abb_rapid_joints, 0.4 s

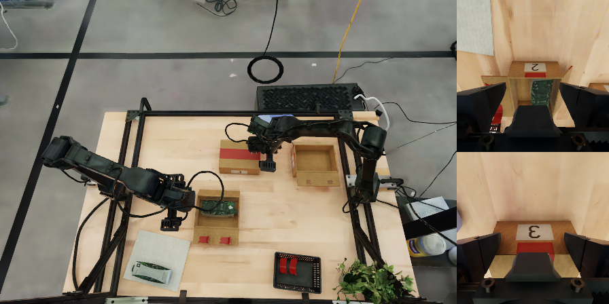R joints -24 111 75 -42 -5 -20, 146 -93 54, -1 21 -98, -100 4 1, 79. L joints -16 79 59 -56 -4 -16, -79 195 135, -1 -24 -97, 100 -2 0, 74. Camera -290 16 1059, 41 2 -91, 1 -100 -2
T_ROB_R: MoveAbsJ [-23.6,111.3,75.0,-41.8,-5.4,-20.4], vmax, fine, tool0;
T_ROB_R: g_MoveTo 79.0;
T_ROB_L: MoveAbsJ [-16.1,79.4,58.9,-55.8,-4.1,-16.2], vmax, fine, tool0;
T_ROB_L: g_MoveTo 73.9;

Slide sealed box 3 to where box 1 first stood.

T_ROB_R: MoveAbsJ [-20.8,121.0,87.3,-35.7,-7.4,-17.2], vmax, fine, tool0;
T_ROB_R: g_MoveTo 79.7;
T_ROB_L: g_MoveTo 72.9;
